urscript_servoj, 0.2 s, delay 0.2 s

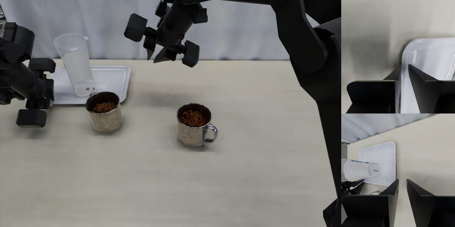R joints 31 128 115 -46 -12 40, 458 17 131, 33 44 -84, -1 -89 -46, 14. L joints 1 107 59 -16 0 -89, 411 312 17, 43 1 -90, 90 0 43, 10. Camera -82 -20 465, 70 -2 -71, -2 -100 1
servoj([0.5461, 2.2394, 2.0122, -0.8023, -0.2041, 0.6932]) # right
rq_move(215) # right
servoj([0.0241, 1.8730, 1.0360, -0.2875, 0.0029, -1.5493]) # left
rq_move(224) # left

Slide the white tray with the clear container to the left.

rq_move(208) # right
servoj([0.0305, 1.8599, 1.0444, -0.3060, 0.0057, -1.5432]) # left
rq_move(255) # left
